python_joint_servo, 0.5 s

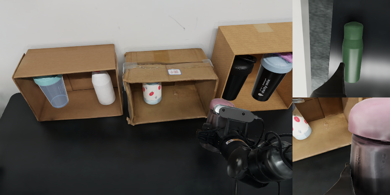R joints 38 110 -39 58 -39 -14, 379 -152 103, 80 -5 -60, -17 -97 -15, 66. L joints 36 112 -74 1 58 25, 297 503 113, -4 1 -100, 16 -99 -2, 78. Camera 15 44 635, 68 1 -73, -2 -100 -3
right.servo_j([0.661, 1.920, -0.681, 1.013, -0.686, -0.244])
right.gripper.move(0.066)
left.servo_j([0.635, 1.960, -1.295, 0.018, 1.012, 0.428])
left.gripper.move(0.078)

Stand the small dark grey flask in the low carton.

right.servo_j([0.741, 2.038, -0.796, 1.086, -0.873, -0.289])
right.gripper.move(0.052)
left.servo_j([0.662, 2.045, -1.379, 0.062, 1.120, 0.435])
left.gripper.move(0.079)
